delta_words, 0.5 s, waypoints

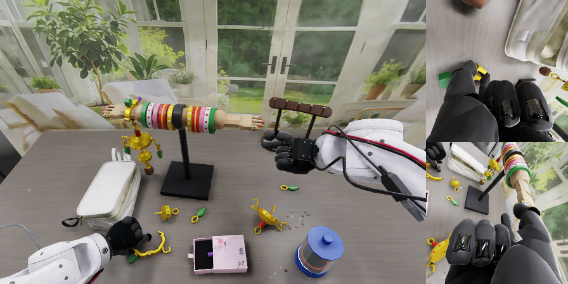R 131 398 430, -78 -10 62, -4 -98 -20, 21, tips -16 -137 204, -5 -158 197, -10 -117 108, 4 -115 106, 15 -113 97. L -243 681 289, -14 99 9, 58 0 81, 17, tips -10 144 196, -2 156 182, -8 129 111, 4 125 96, 20 119 86. Camera 690, -1 68 73, 100 1 0

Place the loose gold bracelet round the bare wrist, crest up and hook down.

R right 0 tipaway 0 open 3t500500500i500500500m500500500l500500500 L right 6 up 62 away 5 ccw 4 close 16t499501500i500500500m500500500r500500500l500500500
